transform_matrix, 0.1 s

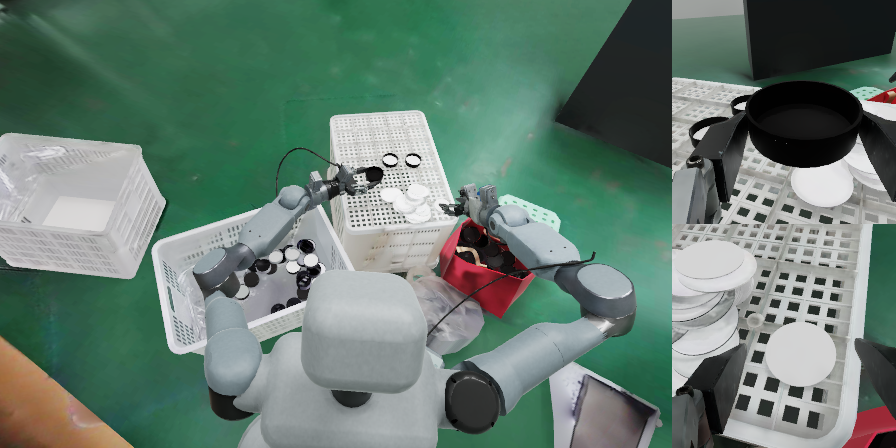R 696 -322 409, 67 34 -66, 45 -90 0, 68. L 737 -56 473, 50 -86 -7, -86 -50 0, 62. Camera -137 33 1496, 54 2 -84, 8 -100 2
right matrix: 0.589 0.445 0.674 0.696 0.291 -0.895 0.337 -0.322 0.754 -0.003 -0.657 0.409; gripper: 0.068
left matrix: 0.034 -0.864 0.503 0.737 -0.057 -0.504 -0.862 -0.056 0.998 0.001 -0.066 0.473; gripper: 0.062

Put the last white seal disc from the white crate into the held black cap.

right matrix: 0.589 0.445 0.674 0.696 0.290 -0.896 0.337 -0.322 0.754 -0.003 -0.657 0.408
left matrix: 0.034 -0.863 0.505 0.738 -0.059 -0.506 -0.861 -0.054 0.998 0.000 -0.068 0.473; gripper: 0.051
